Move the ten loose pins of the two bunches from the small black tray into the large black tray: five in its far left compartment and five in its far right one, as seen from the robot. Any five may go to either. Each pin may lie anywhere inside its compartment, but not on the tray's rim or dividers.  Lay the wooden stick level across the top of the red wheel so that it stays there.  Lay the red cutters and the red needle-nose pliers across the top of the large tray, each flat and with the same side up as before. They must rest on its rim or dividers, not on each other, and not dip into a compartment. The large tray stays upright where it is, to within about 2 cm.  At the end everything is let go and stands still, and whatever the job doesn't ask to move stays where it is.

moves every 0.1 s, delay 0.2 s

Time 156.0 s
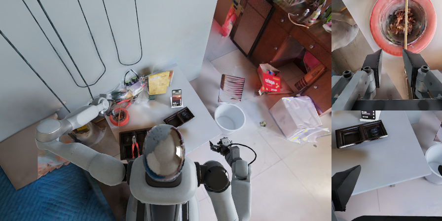C562 R583812367485560578598498520099e578762220 L400835418497596527600503501029e366717332

L503499499
hold
hold
hold
hold
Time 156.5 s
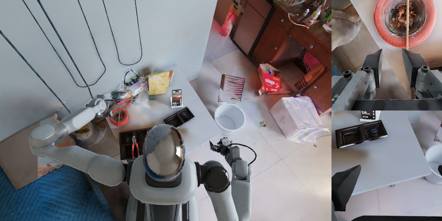C562 R583812367485560578598498520099e578762220 L399831415497596527600503501029e364715326

hold
hold
hold
hold
hold
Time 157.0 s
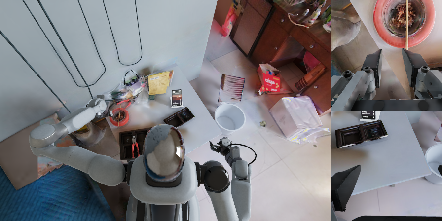C562 R583812367485560578598498520099e578762220 L400831415497596527600503501029e364715326

hold
hold
hold
hold
hold
